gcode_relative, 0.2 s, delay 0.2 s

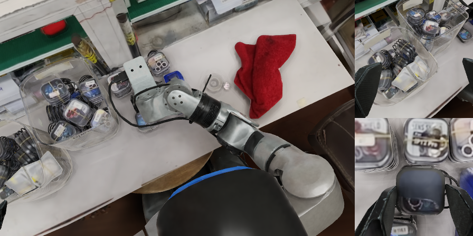R 318 35 38, 48 3 -88, 8 -100 1, 50. L 166 349 254, 69 -41 -59, -50 -87 2, 82. Camera 101 30 719, 18 -7 -98, -34 -94 0

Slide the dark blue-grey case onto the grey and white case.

T1 G91 G1 X0.0 Y0.1 Z0.4 A0.0 B0.0 C0.0 S43.6
